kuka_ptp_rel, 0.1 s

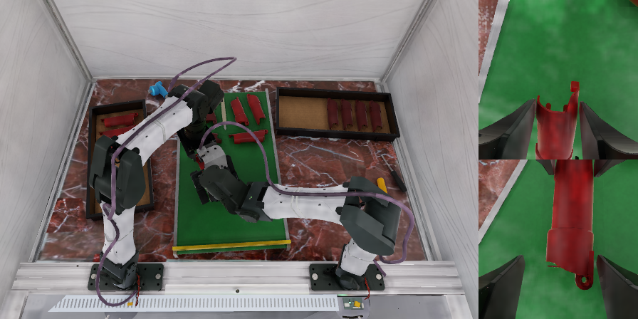R joints 67 96 59 1 31 20, 244 75 117, 74 44 -51, 51 -86 1, 64. L joints -31 114 101 -71 -12 -59, 336 113 116, 19 12 -97, 48 -88 -1, 36. Camera -182 6 952, 51 -1 -86, 0 -100 1

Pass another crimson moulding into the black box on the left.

R: PTP_REL {A1 -3.40, A2 -3.95, A3 -2.99, A4 1.36, A5 -6.56, A6 -4.73}
R: GRIP(64.5)
L: PTP_REL {A1 1.45, A2 -0.35, A3 0.59, A4 0.67, A5 0.60, A6 5.27}
L: GRIP(15.8)
